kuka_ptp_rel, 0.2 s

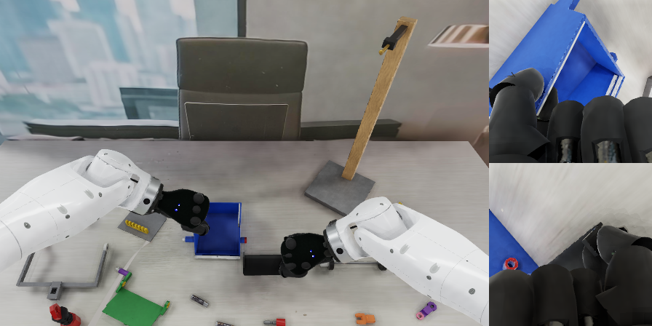R joints -59 -48 30 -75 -134 -31 -53, 407 -137 12, 18 -2 -98, -5 -100 1, 1, tips -7 -143 184, -2 -147 182, -19 -117 104, -8 -115 99, 5 -116 88. L joints 39 -58 -18 -58 129 -31 59, 489 95 56, 18 -1 -98, -1 -100 0, 4, tips -8 150 193, -7 157 186, -13 122 113, 1 121 103, 13 122 90. Camera 90 -16 695, 69 -1 -73, -2 -100 0

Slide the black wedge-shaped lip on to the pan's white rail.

R: PTP_REL {A1 -0.63, A2 0.21, A3 0.46, A4 -0.88, A5 0.73, A6 -0.61, A7 1.21}
R: GRIP(0.0)
L: GRIP(0.0)
